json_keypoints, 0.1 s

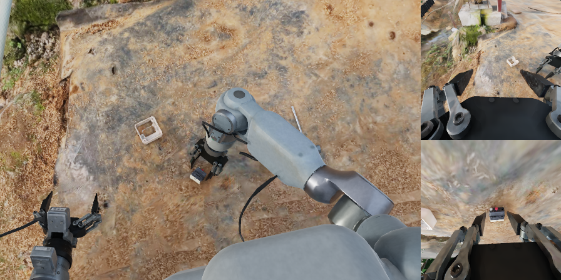R 324 39 19, -29 37 -88, -79 -61 0, 50. L 306 333 235, 80 -21 -56, -26 -97 -1, 101. Camera 105 58 1447, 21 -5 -98, -22 -98 0
{"right": {"points": [358.8, -5.5, 125.0, 351.3, 60.5, 19.2, 296.3, 17.7, 19.3]}, "left": {"points": [210.1, 358.4, 303.1, 290.5, 274.8, 235.0, 321.5, 392.1, 235.7]}}

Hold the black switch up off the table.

{"right": {"points": [359.1, -5.0, 121.2, 351.8, 60.9, 15.2, 296.6, 17.7, 15.3]}}
